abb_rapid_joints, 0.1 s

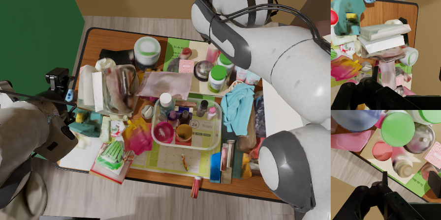R joints 10 29 2 -93 -2 123 -19, 669 -161 183, 0 1 -100, -51 86 1, 62. L joints -26 -59 12 -165 26 137 62, 381 230 365, 56 -4 -83, 83 -6 56, 87. Camera 148 -10 1034, 29 1 -96, 4 -100 0
T_ROB_R: MoveAbsJ [10.2,28.7,2.0,-92.9,-1.5,122.5,-18.9], vmax, fine, tool0;
T_ROB_R: g_MoveTo 62.2;
T_ROB_L: MoveAbsJ [-26.0,-59.0,12.5,-165.3,25.7,137.5,62.2], vmax, fine, tool0;
T_ROB_L: g_MoveTo 87.2;

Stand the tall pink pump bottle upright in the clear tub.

T_ROB_R: MoveAbsJ [10.3,29.2,2.1,-91.6,-1.9,121.1,-19.2], vmax, fine, tool0;
T_ROB_R: g_MoveTo 62.0;
T_ROB_L: MoveAbsJ [-26.4,-60.3,12.9,-165.4,26.3,137.0,62.0], vmax, fine, tool0;
T_ROB_L: g_MoveTo 87.6;
